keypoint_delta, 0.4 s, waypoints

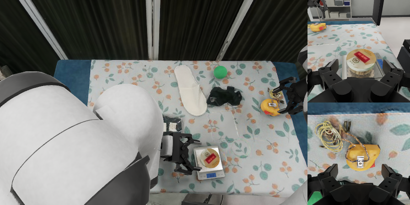R 536 796 358, -34 94 -1, 2 0 -100, 85. L 183 794 132, 92 39 -7, -7 0 -100, 85. Camera 864, 1 92 40, 100 -2 0

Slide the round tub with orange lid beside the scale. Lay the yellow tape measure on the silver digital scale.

R485541497501501503502500494 L546535495499499501499499501
